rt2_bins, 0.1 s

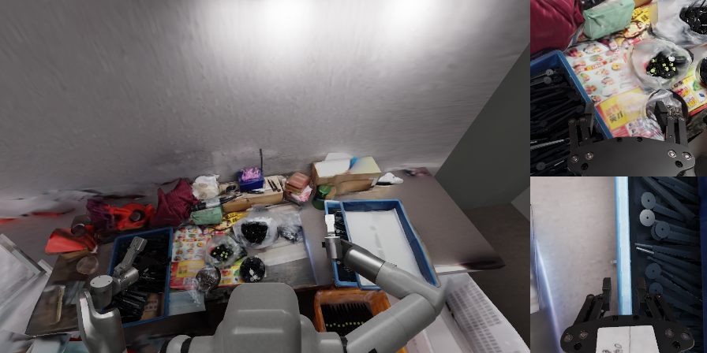R 485 -314 88, 52 -21 -83, -5 -98 21, 28. L 357 426 238, 73 -33 -59, -37 -93 6, 70. Camera -93 -8 1206, 67 1 -74, -1 -100 -1

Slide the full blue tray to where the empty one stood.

0 128 128 128 128 128 128 255 128 128 128 128 128 128 0
